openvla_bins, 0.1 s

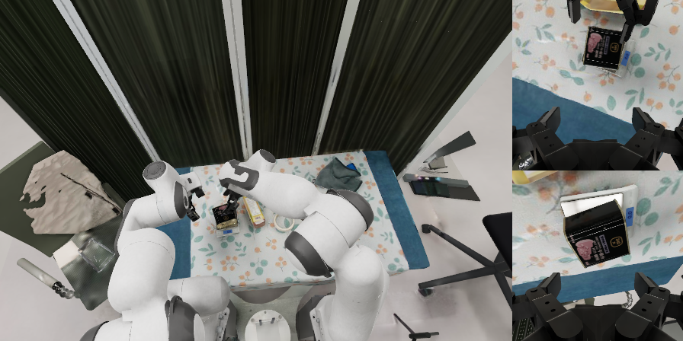R -131 138 1205, -52 58 63, 5 75 -66, 85. L -246 145 1103, 13 45 88, 47 76 -45, 85. Camera 1233, -2 -53 -85

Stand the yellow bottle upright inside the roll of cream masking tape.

133 125 130 124 141 132 255 128 128 128 128 128 128 255
